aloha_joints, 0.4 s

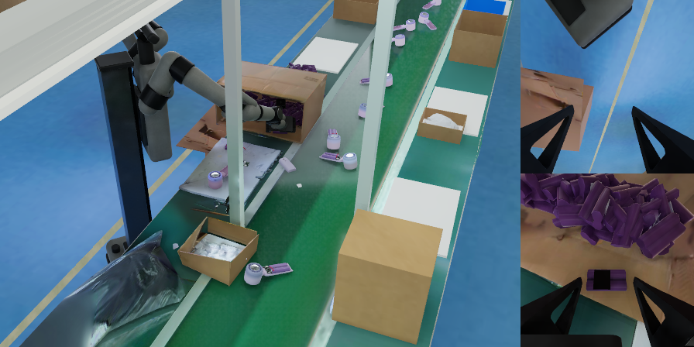R joints -54 29 -73 -69 46 9 -26, 584 -34 34, 31 65 -70, 91 -42 1, 83. L joints -40 114 -96 -116 -53 -12 -16, 111 421 7, 0 1 -100, -82 57 0, 89. Torso joints 566. Base. Camera -431 -2119 1449, 33 74 -58, 92 -40 0
[-0.705, 1.984, -1.670, -2.033, -0.926, -0.207, -0.275, 0.99, -0.951, 0.506, -1.278, -1.199, 0.802, 0.164, -0.459, 0.92, 0.566, 0.000, 0.000, 0.000]

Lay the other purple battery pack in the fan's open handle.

[-0.705, 1.984, -1.670, -2.033, -0.926, -0.207, -0.275, 0.99, -0.933, 0.469, -1.265, -1.158, 0.785, 0.170, -0.468, 0.81, 0.566, 0.000, 0.000, 0.000]
